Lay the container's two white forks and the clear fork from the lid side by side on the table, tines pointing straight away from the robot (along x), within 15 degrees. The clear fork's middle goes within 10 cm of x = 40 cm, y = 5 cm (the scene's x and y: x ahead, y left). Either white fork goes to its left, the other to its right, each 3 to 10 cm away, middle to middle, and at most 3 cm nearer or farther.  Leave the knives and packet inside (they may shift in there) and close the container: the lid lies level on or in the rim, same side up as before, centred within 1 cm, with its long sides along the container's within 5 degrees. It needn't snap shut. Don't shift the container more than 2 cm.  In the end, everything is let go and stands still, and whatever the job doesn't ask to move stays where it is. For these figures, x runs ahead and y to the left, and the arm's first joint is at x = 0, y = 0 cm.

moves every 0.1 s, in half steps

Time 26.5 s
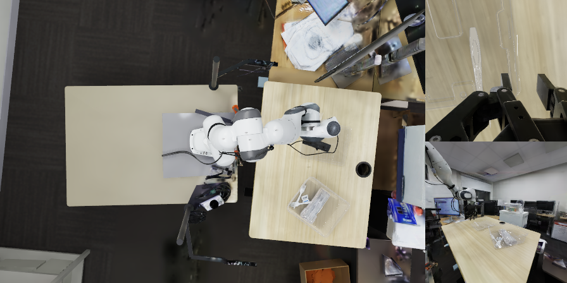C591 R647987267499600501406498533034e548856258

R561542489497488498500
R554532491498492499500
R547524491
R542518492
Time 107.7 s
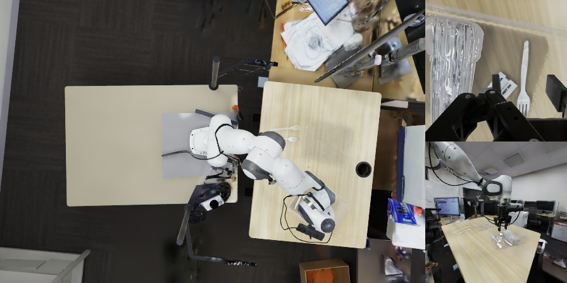C591 R638979157500600500409500541053e562865236

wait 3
R496522502501500506500
R491546506504500511500
R491574506505500514500
R492596501505500514500
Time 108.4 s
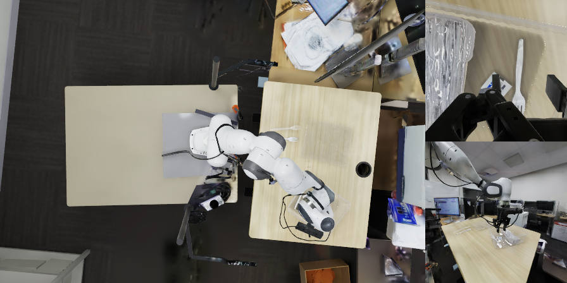C591 R636983159496600502409496540053e564866236

R496580495503502512500
R503584490501502506500
R512578484
R517566481
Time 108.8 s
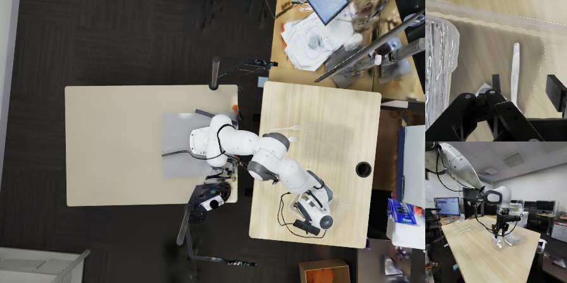C591 R634994160492600504409491541053e569870235

R516564479
R515560481
R515550481
R515546481
